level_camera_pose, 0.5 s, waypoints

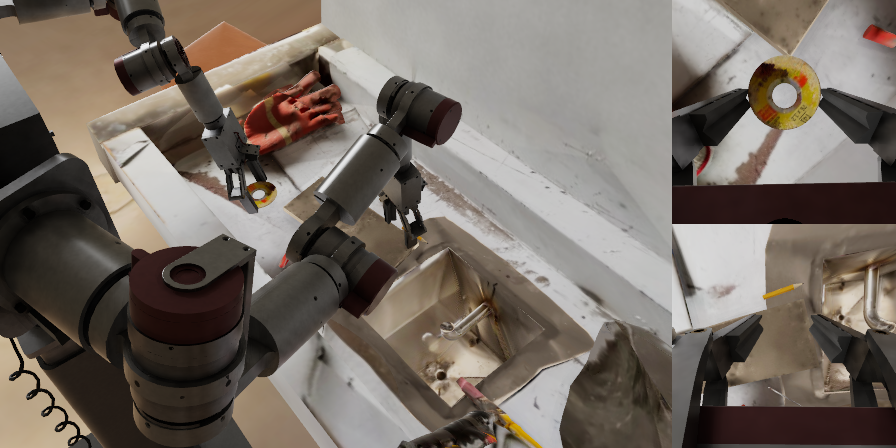R 122 904 758, 11 99 10, 50 3 -86, 57. L -164 920 866, 30 95 -3, -12 0 -99, 76. Camera 957, 0 76 65, 100 0 0
R531726440511599510550503414057 L459730467530595497488500401076

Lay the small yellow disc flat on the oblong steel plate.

R530725439511599510549503413056 L460729466530595497488500401069
